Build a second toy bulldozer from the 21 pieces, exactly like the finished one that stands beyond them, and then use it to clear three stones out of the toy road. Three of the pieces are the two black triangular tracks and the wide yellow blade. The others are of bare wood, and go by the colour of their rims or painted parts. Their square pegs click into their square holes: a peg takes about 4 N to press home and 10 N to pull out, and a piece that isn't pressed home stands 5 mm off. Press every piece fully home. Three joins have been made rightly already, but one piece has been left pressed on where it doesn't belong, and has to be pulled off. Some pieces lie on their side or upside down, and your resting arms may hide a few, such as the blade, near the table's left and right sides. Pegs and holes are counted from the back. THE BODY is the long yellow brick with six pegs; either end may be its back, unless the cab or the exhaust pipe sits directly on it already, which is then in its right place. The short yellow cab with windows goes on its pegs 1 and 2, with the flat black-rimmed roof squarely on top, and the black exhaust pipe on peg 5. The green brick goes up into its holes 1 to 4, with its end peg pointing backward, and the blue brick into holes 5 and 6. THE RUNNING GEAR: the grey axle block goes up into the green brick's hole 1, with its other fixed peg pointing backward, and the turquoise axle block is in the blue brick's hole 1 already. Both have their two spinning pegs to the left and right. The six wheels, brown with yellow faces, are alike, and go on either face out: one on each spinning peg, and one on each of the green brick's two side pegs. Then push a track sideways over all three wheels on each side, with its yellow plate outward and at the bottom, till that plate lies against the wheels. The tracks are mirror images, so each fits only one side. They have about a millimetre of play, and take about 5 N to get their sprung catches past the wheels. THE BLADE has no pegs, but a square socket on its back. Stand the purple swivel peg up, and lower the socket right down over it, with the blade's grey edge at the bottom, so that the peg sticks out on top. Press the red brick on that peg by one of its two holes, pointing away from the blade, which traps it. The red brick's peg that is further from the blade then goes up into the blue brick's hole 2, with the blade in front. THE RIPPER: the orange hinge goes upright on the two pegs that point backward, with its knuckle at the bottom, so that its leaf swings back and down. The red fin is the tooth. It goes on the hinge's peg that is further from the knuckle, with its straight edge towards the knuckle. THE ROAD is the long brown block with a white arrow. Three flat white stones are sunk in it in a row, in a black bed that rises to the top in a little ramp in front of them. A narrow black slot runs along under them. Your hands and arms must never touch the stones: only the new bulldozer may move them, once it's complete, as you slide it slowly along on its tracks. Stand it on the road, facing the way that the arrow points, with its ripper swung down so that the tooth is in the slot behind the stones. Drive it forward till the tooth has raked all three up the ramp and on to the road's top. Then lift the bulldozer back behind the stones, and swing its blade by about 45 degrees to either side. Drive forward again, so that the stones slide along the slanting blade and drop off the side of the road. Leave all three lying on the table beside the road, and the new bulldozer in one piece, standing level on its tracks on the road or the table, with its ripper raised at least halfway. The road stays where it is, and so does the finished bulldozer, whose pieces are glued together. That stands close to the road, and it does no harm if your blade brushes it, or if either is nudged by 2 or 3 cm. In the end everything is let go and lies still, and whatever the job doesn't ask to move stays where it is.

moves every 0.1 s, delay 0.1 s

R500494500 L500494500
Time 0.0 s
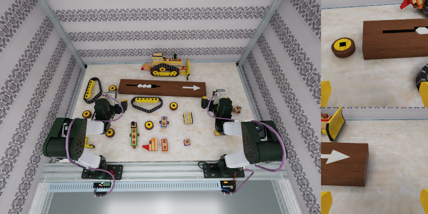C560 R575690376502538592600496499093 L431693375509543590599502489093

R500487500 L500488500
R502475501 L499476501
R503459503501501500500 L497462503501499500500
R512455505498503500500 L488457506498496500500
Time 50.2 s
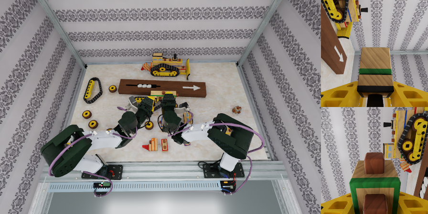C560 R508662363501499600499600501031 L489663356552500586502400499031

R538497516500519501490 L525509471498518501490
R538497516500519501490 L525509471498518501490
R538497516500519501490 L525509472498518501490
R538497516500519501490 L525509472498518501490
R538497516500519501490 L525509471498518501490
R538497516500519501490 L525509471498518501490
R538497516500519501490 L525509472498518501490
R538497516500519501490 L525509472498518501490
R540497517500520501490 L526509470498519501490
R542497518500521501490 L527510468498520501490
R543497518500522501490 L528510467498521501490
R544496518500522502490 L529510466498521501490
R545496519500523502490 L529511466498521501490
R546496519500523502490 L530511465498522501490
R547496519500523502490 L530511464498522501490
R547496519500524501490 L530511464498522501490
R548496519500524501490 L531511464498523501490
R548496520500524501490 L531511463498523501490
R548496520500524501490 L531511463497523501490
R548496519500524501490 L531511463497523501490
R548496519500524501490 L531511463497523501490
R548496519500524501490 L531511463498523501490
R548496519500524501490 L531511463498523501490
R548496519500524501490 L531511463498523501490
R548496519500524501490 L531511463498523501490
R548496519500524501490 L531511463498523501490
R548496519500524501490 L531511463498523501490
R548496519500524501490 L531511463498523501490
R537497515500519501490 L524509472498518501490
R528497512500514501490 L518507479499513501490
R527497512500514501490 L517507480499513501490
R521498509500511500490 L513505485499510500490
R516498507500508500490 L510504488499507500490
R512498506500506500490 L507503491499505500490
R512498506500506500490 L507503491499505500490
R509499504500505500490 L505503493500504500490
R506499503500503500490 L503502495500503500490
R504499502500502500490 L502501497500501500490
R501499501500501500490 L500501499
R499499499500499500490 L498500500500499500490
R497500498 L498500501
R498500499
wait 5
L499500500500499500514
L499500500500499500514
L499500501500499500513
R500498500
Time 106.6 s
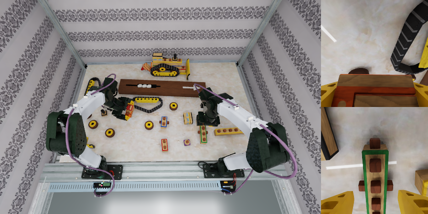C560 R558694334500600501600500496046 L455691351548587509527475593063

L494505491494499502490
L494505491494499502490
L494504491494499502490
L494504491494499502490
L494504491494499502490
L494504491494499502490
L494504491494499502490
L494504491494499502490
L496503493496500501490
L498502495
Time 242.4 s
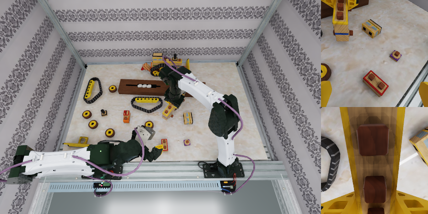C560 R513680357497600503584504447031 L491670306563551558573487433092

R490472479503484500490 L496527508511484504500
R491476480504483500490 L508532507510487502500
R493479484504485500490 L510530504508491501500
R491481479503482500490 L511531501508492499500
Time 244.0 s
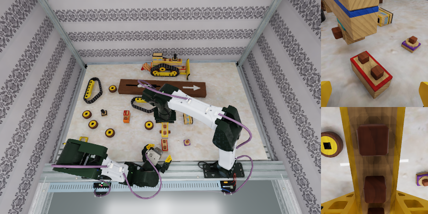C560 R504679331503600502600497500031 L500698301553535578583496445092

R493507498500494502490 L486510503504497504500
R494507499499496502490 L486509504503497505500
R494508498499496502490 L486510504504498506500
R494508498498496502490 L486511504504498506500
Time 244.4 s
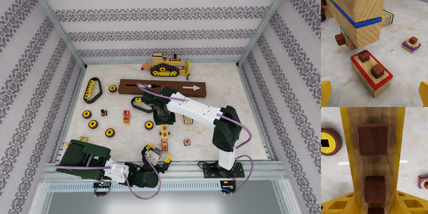C560 R503681330503600502600497503031 L499698301553533578584494446092

R494509497498496502490 L486511504504498506500
R494506497498496502490 L485512504504498507500
R494504497497497502490 L484513504504498508500
R494502497498497502490 L484513504504498508500
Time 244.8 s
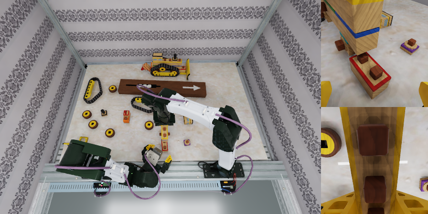C560 R503683330502600502600498504031 L500698301553533578584492446092

R494501497497497502490 L484513504504498508500
R495501497497497502490 L484513504504498508500
R495502497497497502490 L484513504504498508500
R495502497497497502490 L484513504504498508500
R495502497497497501490 L484513504504498508500
R496501497497497501490 L485513504504498508500
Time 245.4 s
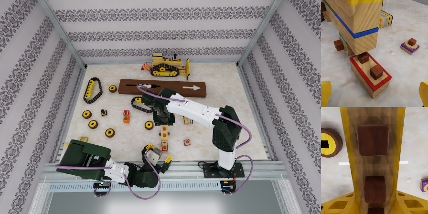C560 R503683330502600502600498504031 L499699301553533578584493446092

R496501497497497501490 L487510503503498507500
R496501497497497501490 L492506502502499505500
R496501497497497501490 L494504501502499504500
R496501497497497501490 L494504501502499504500
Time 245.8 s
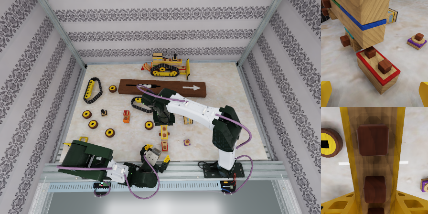C560 R503683330502600502600498504031 L497700302551533579585497447092

R496501497498497501490 L494504501502499504500
R497501498 L494504501502499504500
R497501499 L494505502501499504500
R497501499 L495505502501499504500
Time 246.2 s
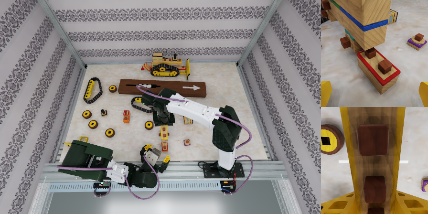C560 R502683330501600501600499506031 L497700302551533579585497447092

R498501499 L495505501501499504500
R498501500 L495505501501499504500
R498501500 L495505501501499504500
R498501500 L495505502502499504500
R498501500 L495505501502499504500
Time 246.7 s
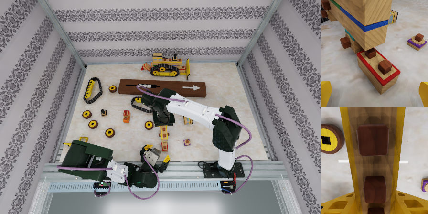C560 R502683330501600501600499506031 L497700302551533580585496447092

R498501500 L495505501501500504500
R498501500 L496504501501500504500
R498501500 L496504501501500504500
R498501500 L496504501501500504500
R499503500 L496504501501500504500
R499505499499498500490 L496504501501500504500
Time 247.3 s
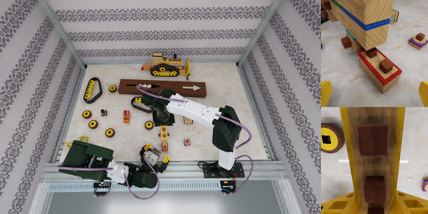C560 R502683329501600500600499507031 L497700302550533580585498447092

R499508499 L496503501501500503500
R499510499498497500490 L497502501
R500510499 L498501501
R501510499 L498501501
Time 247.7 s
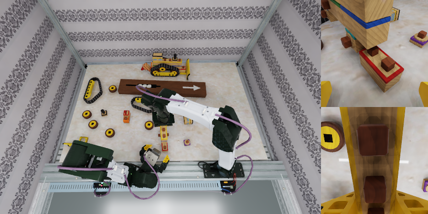C560 R501684329500600500600500509031 L496701302550534580585499447092

R502508499 L498501501
R503508499 L498501501
R503508499 L498501500
R503508499 L498501500
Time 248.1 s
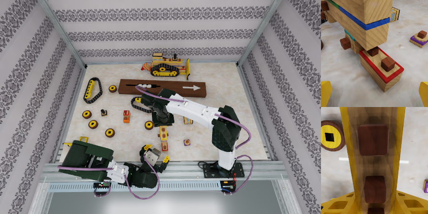C560 R501684329499600499600501510031 L496701302550534580585499447092

R503508499 L498501501
R503508499
R503508499
R503506499
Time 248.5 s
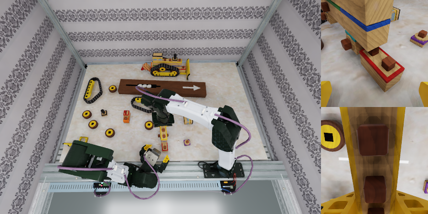C560 R501685329500600499600500510031 L496701302550534580585500447092

R502503500
hold
hold
hold
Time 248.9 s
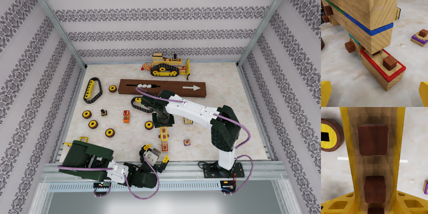C560 R502686329500600499599500510031 L496701302550534580585500447092

hold
R501501501
R501502501
R501503501
R501504500500501501490
R500504500
R500504501
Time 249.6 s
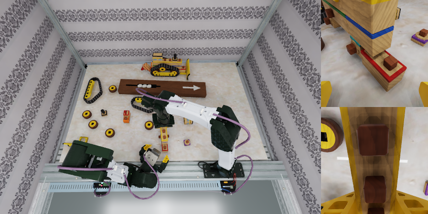C560 R502687328501600498599499510031 L496701302550534580585500447092

hold
R499499502
R499498502
R499498502
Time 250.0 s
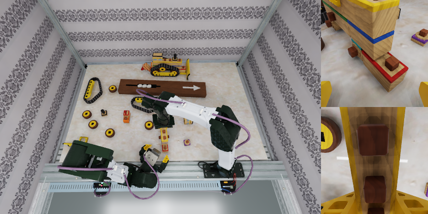C560 R502688328500600498599500510031 L496701302550534580585500447092

R500498502
R499498502
R499498501
R499498501
R499498502
R499498501
R499498501
R499498502
R499498502
R499498502
R499498502
R499498501
R499498501
R499498501
R499498501
R499498501
R500498501
R500498501
R500498501
R500498501
R500498501
R500498501
R500498501
R501503501
R501506501501500499490
R502509501
R502509501
R502510502501500497490
R503512502501500496490
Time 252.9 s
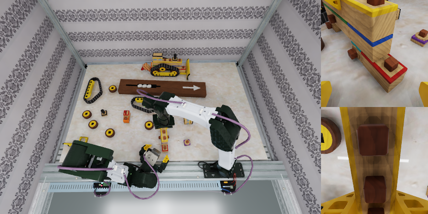C560 R502689328500600497600500510031 L496701302550534580585500447092

R503514503502500496490
R504516504502500495490
R504516504502500495490
R504516504502500495490
R504516504502500495490
R504516504502500495490
R504516504502500495490
R504516504502500495490
R504516504502500495490
R504516504502500495490
R504516504502500495490
R504516504502500495490
R504516504502500495490
R504516504502500495490
R505519505502500494490
R505522506503499493490
R505522506503499493490
R506524507503499493490
R507527508504499492490
R507527508504500492490
R507527508504500492490
R507527508504500492490
R507527508503499492490
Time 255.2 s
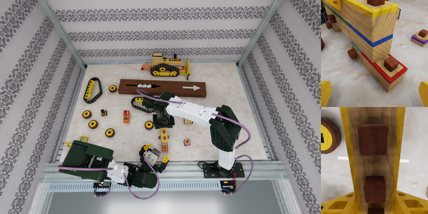C560 R502690328500600498600501510031 L496701302550534580585500447092

R507527508503499492490
R507527508504499491490
R507527508503500491490
R507527508503500491490
R507527508503499492490
R507527508504499491490
R507527508503499491490
R507527509503500491490
R507527508503500492490
R509529505502499490490
R510531503501499489490
R512532501500499489490
R513533498499498488490
R515535496498498487490
R516536494497498486490
R517536494496499486490
R517536494496499486490
R517536494496499486490
R517536494496499486490
R517536494496499486490
R517536494496499486490
R517536494496499486490
R517536495496499486490
R518536495496499486490
R517536495496499486490
R517536494496499486490
R517536494496499486490
R517536494496499486490
R510526500499499491490
R504515506502500496490
R503510504501500497490
R501506500500500498490
R500504500
R500502499500500499490
R500502499
hold
R500495499
R500488499
R500475500
R502462501
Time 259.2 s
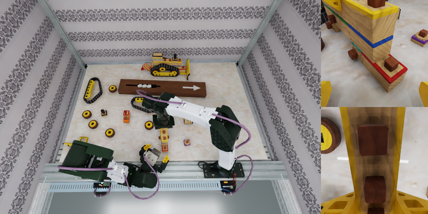C560 R502689328500600498599500510031 L496701302550534580585500447092

R510453501501502501490
R520452499501503501490
R527456497500504500490
R533451496501505501490
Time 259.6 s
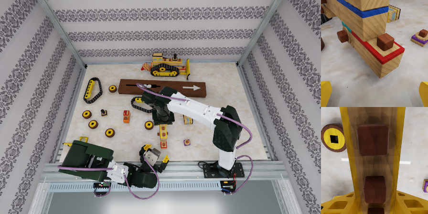C560 R503680330498600500600502507031 L496701302550534580585500447092

R534448497503506504490
R534452495504506504490
R538456494504507505490 L503497502499499502472
R542463492504507504490 L507495505499498503472
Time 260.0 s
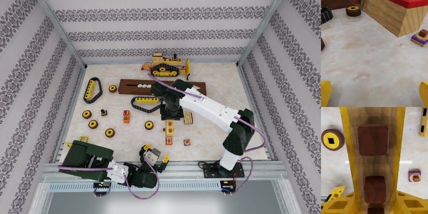C560 R511667332492600504600508501031 L496701302550534580585500447079

R541471491503507503490 L509493506499499504486
R544477488503508503490 L513486511497498505500
R544480486504508504490 L513482513496498507500
R541483487505508504490 L514482512496499508500
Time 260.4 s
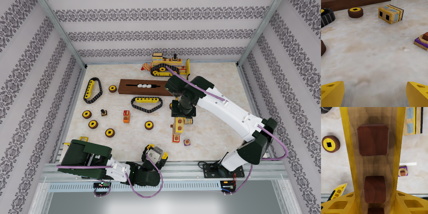C560 R524660330489599509599512492031 L498698305545536582587502451065

R538490487506508505490 L510479514495500511500
R535499488506507505490 L505478518494499515500
R529508489505506504490 L500470522493499516500
R520508495507505505490 L496466523492499516500
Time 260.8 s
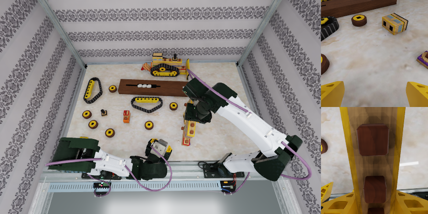C560 R538661325488598513597514483031 L502689312538541583589506456065

R507502501507503505490 L492479514493501515500
R499497506506501504490 L487486517491500517500
R496493508506500504490 L484490522488499519500
R496493507505500503490 L487489521489499515500
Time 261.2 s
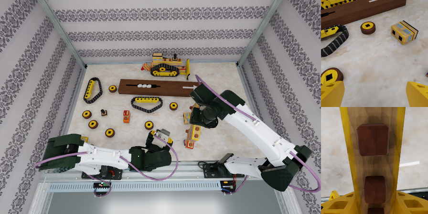C560 R541663324486598515597517481031 L500683319529551581590514459065

R497494506504500503490 L487489524487498514500
R498494505504500503490 L484494525484498515500
R498494504504500503490 L486496521486499512500
R497494504504500502490 L484499521484498512500
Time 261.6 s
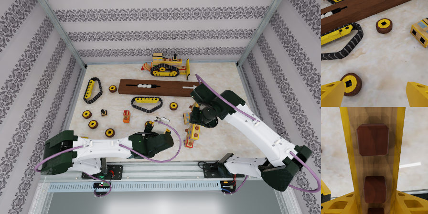C560 R541663324486598516597517481031 L496679329519559578592518464065

R497494503504500502490 L480505520481498514500
R497494503504500502490 L484504516483499512500
R498494504504500502490 L479501517482498510500
R498494504504500502490 L476501515480498510500
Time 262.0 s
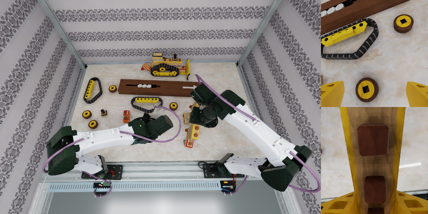C560 R540663324486598516597517481031 L490678338507571570592522468065

R498494504504500502490 L480500512482498508500
R498494504504500502490 L475498513481497507500
R498494504504500502490 L471498510478497507500
R498494504504500502490 L476499506481498505500
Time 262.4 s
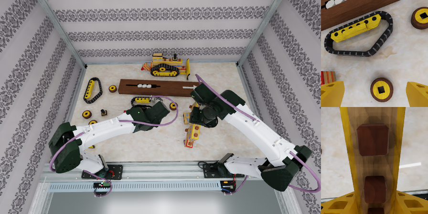C560 R540663324486598516597517481031 L484677345499579561593523472065

R498494504504500502490 L472497506480496504500
R498494504504500502490 L469497502477496503500
R498494503503500502490 L477496500480498502500
R499495502503500502490 L471495500479496500500
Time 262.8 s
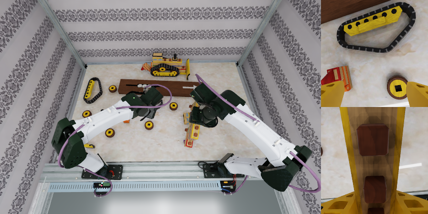C560 R540663325485597517596518481031 L473674353491588547595522478065

R499496502 L468495495476495499500
R499496502 L462502495474493496500
R499497501 L458509494473491495500
R499497501 L462520485473492493500
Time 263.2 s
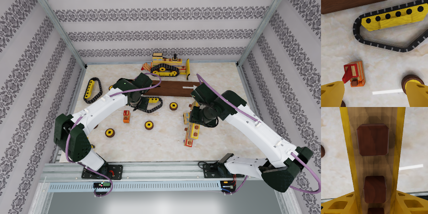C560 R540662325484597518596519481031 L463674356489593534597517484065

R499498501 L468525482474493491500
R500498501 L480520482480496491500
R500498501 L483523481482496491500
R500498501 L486525479482497491500
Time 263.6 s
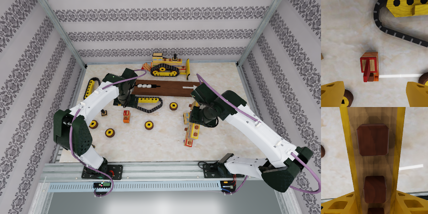C560 R540662325484597518596519481031 L451680357492598517599510493065

R500498501 L487526480483496491500
R500498501 L491520484486497492500
R499498501 L499517487490499493500
L504515490493501494500
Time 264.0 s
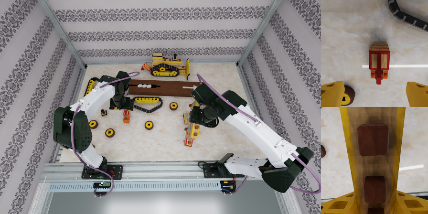C560 R540662325484597518596520481031 L445687354495600506600505498065

L505515491494501494500
L505514493495501495500
L505512494496501495500
L505512494496500495500
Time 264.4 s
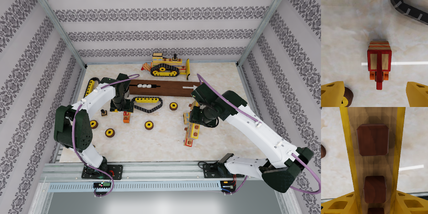C560 R540662325484597519596520481031 L445691352496600503600504497065

L505512494496500495500
L504511494496500495500
L504508494496500496500
L504505494496500496500
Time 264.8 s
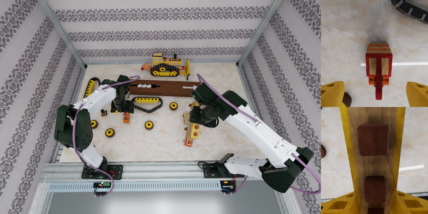C560 R540662325484597519596520481031 L445693352496600503600504497065

L504504494496500496500
L504504493495500496500
L504504492495500496500
L503504492495500496500
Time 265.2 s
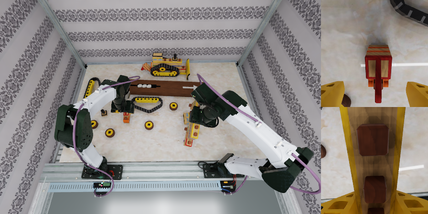C560 R540662325483597519596520481031 L445694353497600504600504497065

L503503492495500496500
L504503492495500496500
L504503492495500496500
L503503492495500496500
L504503492495500496500
L504503492495500496500
L503503492495500496500
L503503492495500496500
L503503492495500496500
L504503492495500496500
L503503492495500496500
L503503493496500496500
L502502494496500497500
L502502494497500497500
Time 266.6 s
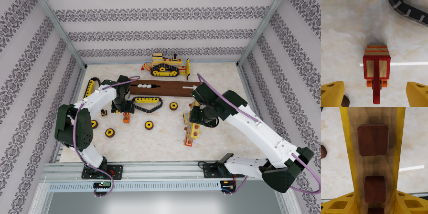C560 R540661325483597519596520481031 L446694353498600503600502497065

L502502494497501497500
L502502495497501497500
L502501495497501497500
L502501495497500497500
L503501495497500497500
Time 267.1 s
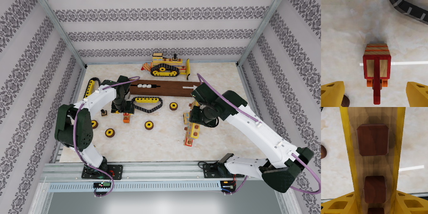C560 R540661325483597519596520481031 L446694352498600503600502497065

L502510497498498498500
L502520500499496498500
L502519499499496498500
L502520500499496498500
L502517501500497498500
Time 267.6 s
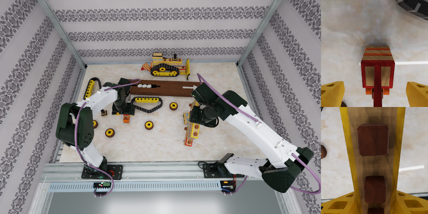C560 R540661325483597519596520481031 L446700352498600502600502498065

L502516500500497498500
L502516499499498498500
L502513499499498498500
L502512499499498498500
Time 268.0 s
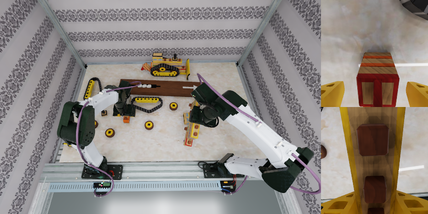C560 R540661325483597519596520481031 L446704352498600502600502498065

L502511498499498498500
L502510498499498498500
L502507497498498498500
L502505497498498498500
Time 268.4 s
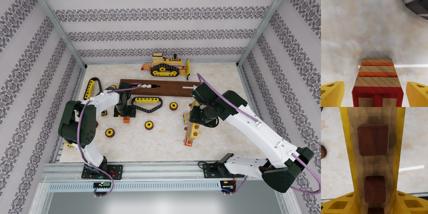C560 R540661325483597519596520481031 L446707353498600503600502498065

L501502495497499498500
L501500492496499498500
L501500492495499498500
L501500493496499498500
L501500493496499498500
L501500493496499498500
L501500493496499498500
L501500493496499498500
L501500493496499498500
L501500493496499499500
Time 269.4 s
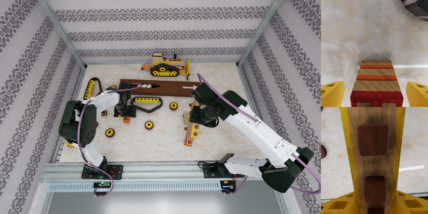C560 R540661325483597519596520481031 L446707353499600503600501499065

L501500494497500499500
L500500495
L500500496
L500500496
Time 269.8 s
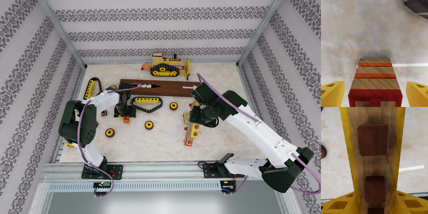C560 R540661325483597519596520481031 L446707352500600502600500499065

L500500496
L500500496
L500500496
L499500497
L500500498
hold
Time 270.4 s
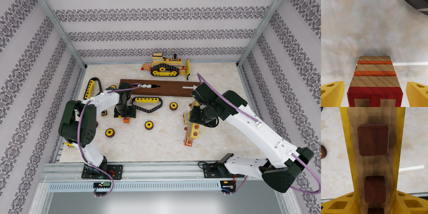C560 R540661325483597519596520481031 L446707352500600501600500499065

L500500499499500500460
L500500499499500500460
L500500500500500500460
L500500501500500500469
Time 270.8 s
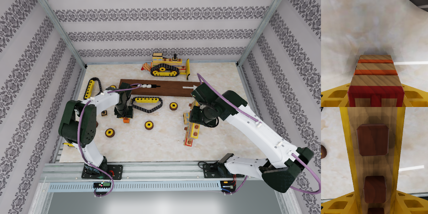C560 R540661325483597519596520481031 L446707351500600500600500499031

L500499501500500500470
L500500501500500500470
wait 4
R500500501501496500490 L500491501
R499500501501491500490 L500483501
R497501502503485500490 L502469501501501500490
R496501503504481500490 L504456504503502499490
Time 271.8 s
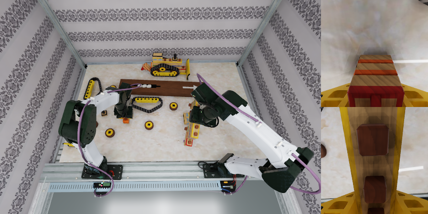C560 R540661326483597519597520484031 L446706350499600498600500499031

R495501502503482500490 L504457505505502498490
R494502502503480501490 L512452502509508496490
R493503501503477501490 L519450500512513494490
R494503501502481501490 L518458500511513495490
